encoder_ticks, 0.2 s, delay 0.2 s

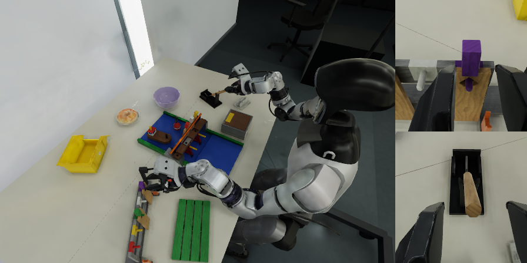R joints -39 -31 -23 -18 91 80 -78, 359 -261 152, 79 -30 -53, -34 -94 1, 42. L joints -41 14 19 -17 -33 70 46, 399 271 141, 81 46 -37, 50 -87 -1, 26. Camera 143 435 701, 31 -56 -77, -88 -48 0
1600,1693,1786,1844,3089,2956,1162,42,1578,2208,2267,1849,1672,2847,2577,26

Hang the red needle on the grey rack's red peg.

1600,1693,1786,1844,3089,2956,1162,42,1649,2129,2193,1685,1649,2884,2617,27
